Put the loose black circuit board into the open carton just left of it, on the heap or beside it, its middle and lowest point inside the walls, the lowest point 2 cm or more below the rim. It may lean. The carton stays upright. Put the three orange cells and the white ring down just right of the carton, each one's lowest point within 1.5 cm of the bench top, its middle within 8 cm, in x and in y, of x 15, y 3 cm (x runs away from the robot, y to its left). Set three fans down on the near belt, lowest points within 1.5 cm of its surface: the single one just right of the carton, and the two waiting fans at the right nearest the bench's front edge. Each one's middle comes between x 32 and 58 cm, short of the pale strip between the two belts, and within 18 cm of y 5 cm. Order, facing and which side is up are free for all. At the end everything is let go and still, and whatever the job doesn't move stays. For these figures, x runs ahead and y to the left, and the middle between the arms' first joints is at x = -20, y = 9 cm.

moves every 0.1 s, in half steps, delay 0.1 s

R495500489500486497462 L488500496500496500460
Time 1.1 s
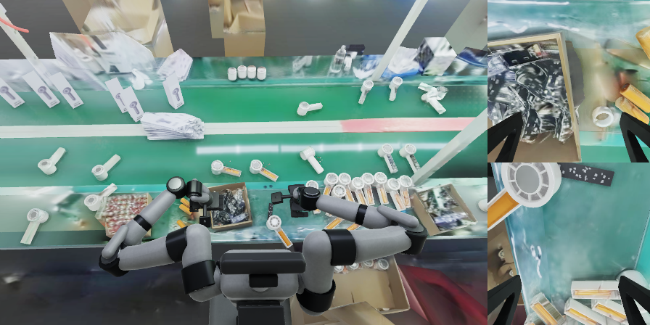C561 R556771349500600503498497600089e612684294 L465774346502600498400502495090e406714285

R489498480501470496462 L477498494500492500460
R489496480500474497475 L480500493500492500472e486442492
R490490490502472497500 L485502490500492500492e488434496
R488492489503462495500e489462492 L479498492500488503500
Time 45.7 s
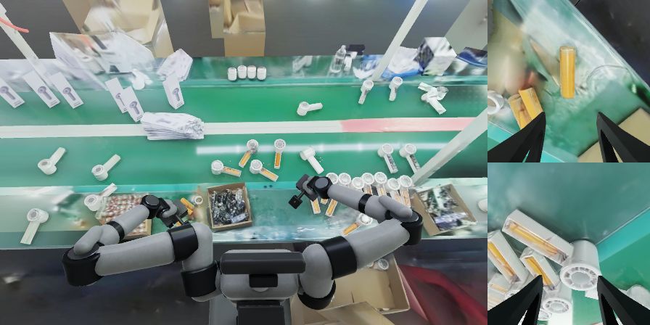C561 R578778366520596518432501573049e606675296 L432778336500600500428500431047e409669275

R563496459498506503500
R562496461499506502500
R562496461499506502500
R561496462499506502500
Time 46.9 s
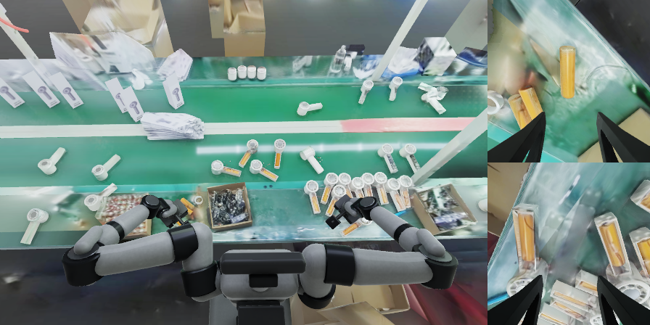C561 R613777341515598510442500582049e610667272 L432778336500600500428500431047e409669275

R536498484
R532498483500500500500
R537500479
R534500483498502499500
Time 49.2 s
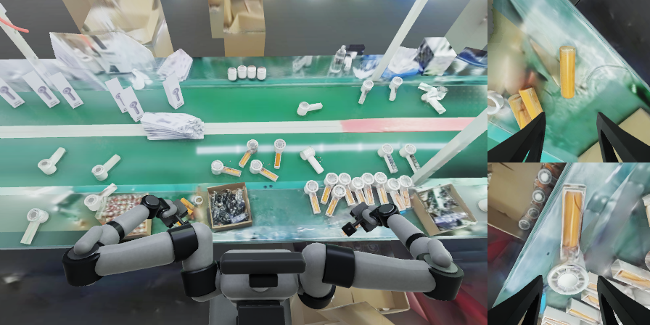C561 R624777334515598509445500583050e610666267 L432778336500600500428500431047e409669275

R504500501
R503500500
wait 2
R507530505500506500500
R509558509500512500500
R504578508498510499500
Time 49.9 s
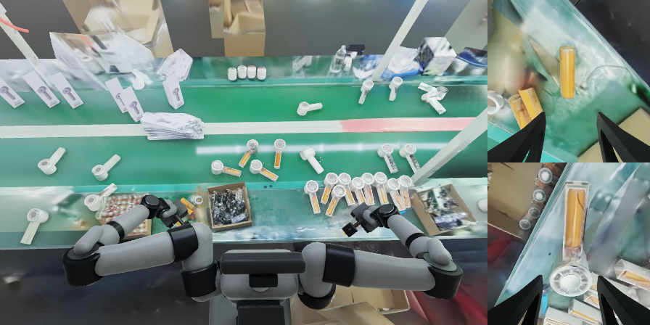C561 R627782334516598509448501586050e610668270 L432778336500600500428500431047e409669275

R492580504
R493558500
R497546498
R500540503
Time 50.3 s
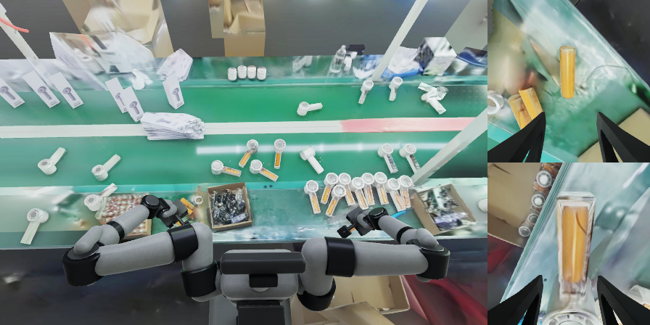C561 R626793334516598508449501586050e612673278 L432778336500600500428500431047e409669275

R500528503500500500460
R497510505500500500460
R500498507503500500464
R503498507503502500476
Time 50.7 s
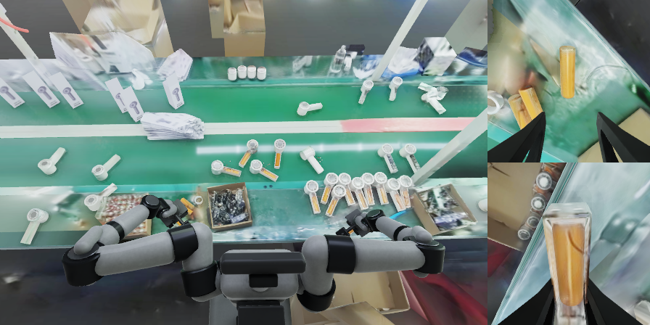C561 R626797334515599507449501586024e612675280 L432778336500600500428500431047e409669275

R501498508503502500477
R501498508501500498477
R503486507
R503474507
R501448508
R501430506
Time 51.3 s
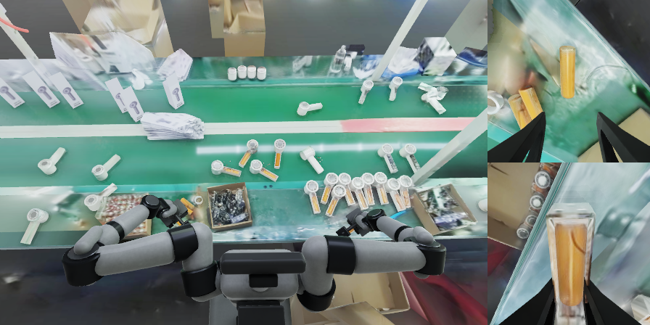C561 R626793334515599508449501586023e612673278 L432778336500600500428500431047e409669275

R504420505
R505420503
R501450506
R500478507
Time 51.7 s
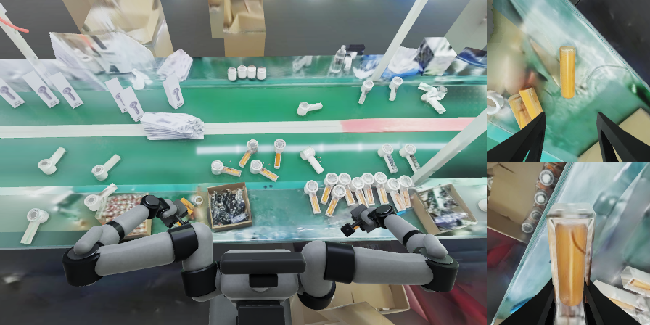C561 R626781334516598508449501586023e610668271 L432778336500600500428500431047e409669275

R498492506
R497494505
R495494507
R497494508
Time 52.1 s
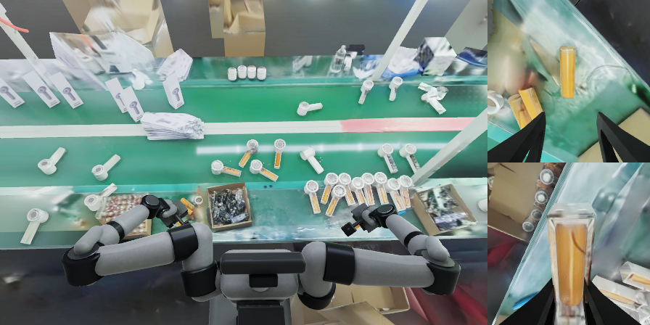C561 R626780334516598508449501586023e610667269 L432778336500600500428500431047e409669275

R500494507
R500496507
R500494507
R500494507
R500494507
R500494507
R500494507
R498496506
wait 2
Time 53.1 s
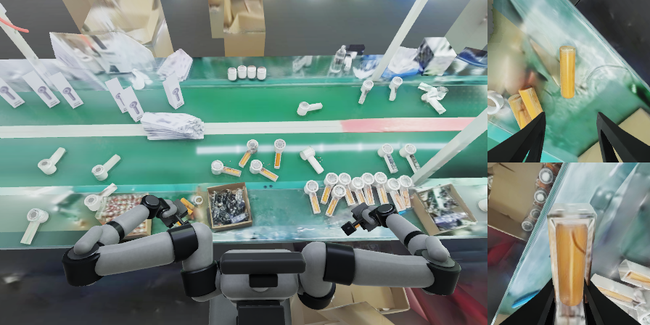C561 R626780334516598508449501586023e610667270 L432778336500600500428500431047e409669275

hold
R484492518500496500490
R468484534500492500490
R452484554502486501490
R445494557502482501490
R449500552499482502490
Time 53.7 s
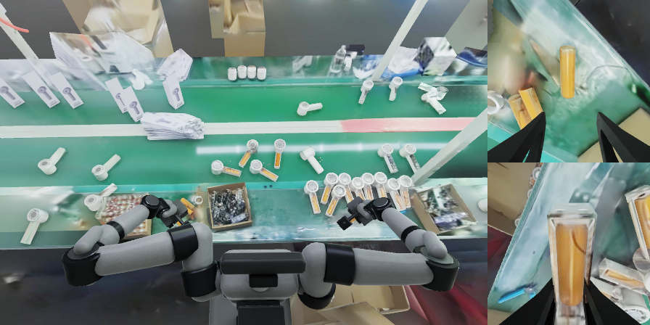C561 R619777343515598510443501582023e610668273 L432778336500600500428500431047e409669275

R447502551499482502490
R449500555500482500490
R456504548498484499490
R458504549498484499490
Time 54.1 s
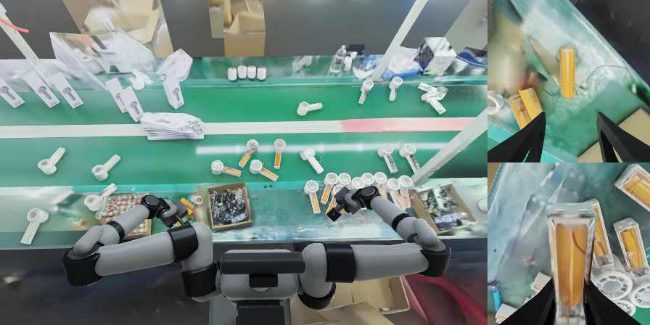C561 R608776354513598512434500575023e610670281 L432778336500600500428500431047e409669275

R455506549498484499490
R454508548498484499490
R452508547498484499490
R455508549498484499490
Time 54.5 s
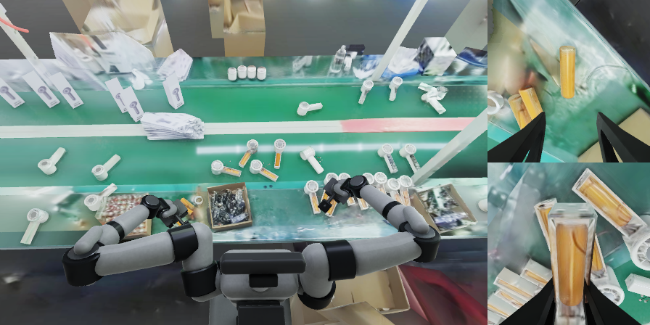C561 R599776364512598513426500567023e609672290 L432778336500600500428500431047e409669275

R456506548498484499490
R455506549501484498490
R455508549500482497490
R456508548498482499490
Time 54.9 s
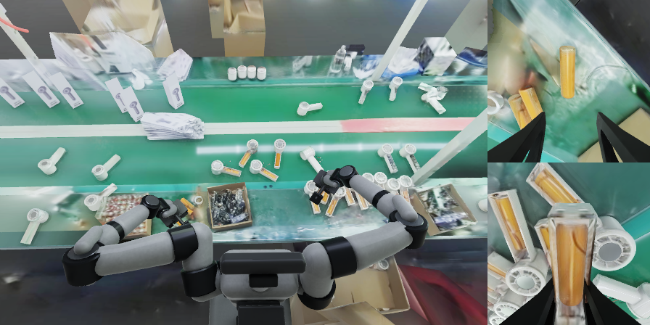C561 R589776375510598514419500559023e606676299 L432778336500600500428500431047e409669275

R452508550498484499490
R452510550498484499490
R454512548498484499490
R454514548498482499490
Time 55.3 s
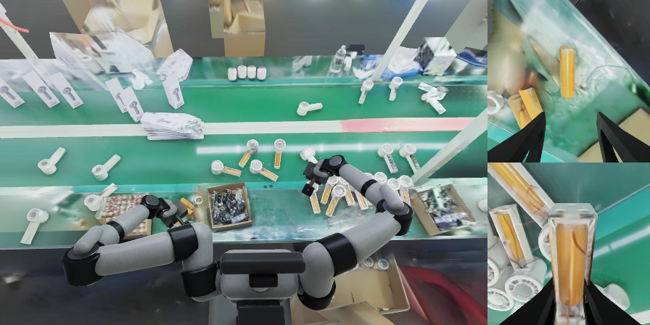C561 R579776385508598515413500549023e601680308 L432778336500600500428500431047e409669275

R454516548500482497490
R454516548500484500490
R450522546498484499490
R454528548498484499490
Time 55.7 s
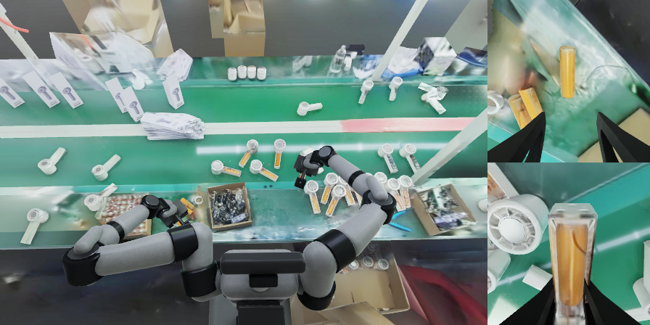C561 R571778396507598516408500539023e595686317 L432778336500600500428500431047e409669275

R453530542498484499490
R453542538499484502490
R461550531499486502490
R467552523499488502490
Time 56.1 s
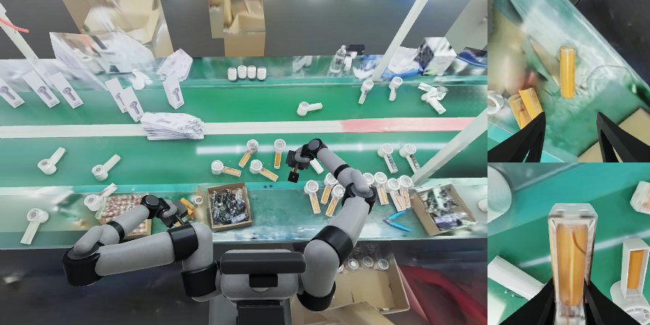C561 R563784405507598517405501530023e586693325 L432778336500600500428500431047e409669275

R472542515499490502490
R481534509
R490532503
R497530500
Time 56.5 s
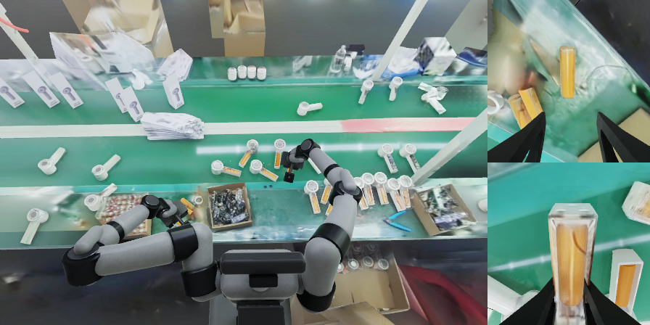C561 R559790407506598517403501526023e581698329 L432778336500600500428500431047e409669275

R500528497
R498524499
R497520500
R497518500499498502490
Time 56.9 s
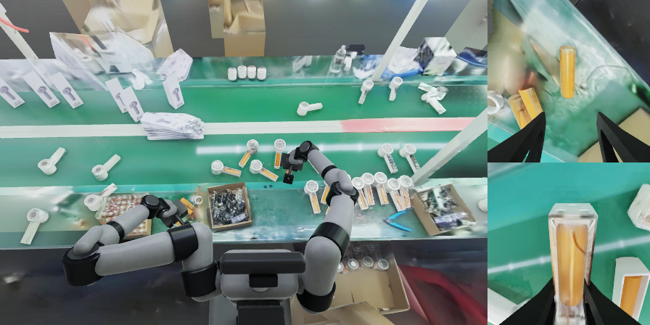C561 R560794407506598517403501526023e579701330 L432778336500600500428500431047e409669275

R498518499
R498518499
R498516496
R497510498500498500518
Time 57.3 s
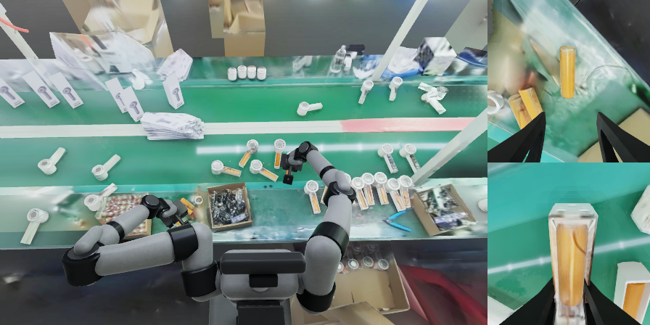C561 R559796407506599516403501525023e578702330 L432778336500600500428500431047e409669275

R498508499500498500518
R497506498502498501516
R500506497e507508497
R500506497
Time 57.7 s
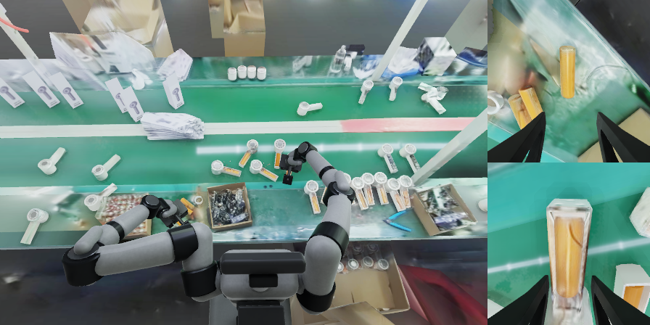C561 R558795408505598517403501524039e578702330 L432778336500600500428500431047e409669275

R505510496
R506512495
R505510496
R505510496
R505508496
R505510496
R505510496
R505508496
R505508496
R505508496
R503508495
R505508496
R502508497
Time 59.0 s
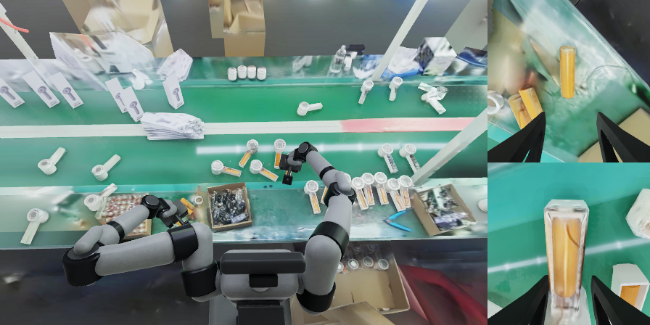C561 R558795408505598517403501524039e578703330 L432778336500600500428500431047e409669275

R502508497
R502508497
R502508497
R502508497
R503506500
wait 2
